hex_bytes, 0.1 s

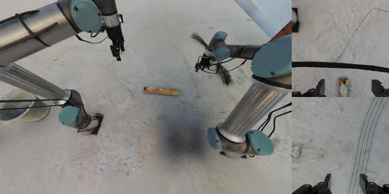R 482 669 665, 0 100 0, -96 0 -29, 57. L -165 384 520, 0 100 0, 13 0 99, 87. Camera 747, -3 87 50, 100 3 0

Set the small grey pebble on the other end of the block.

81773480D8007FF8765BB800800800800800800000
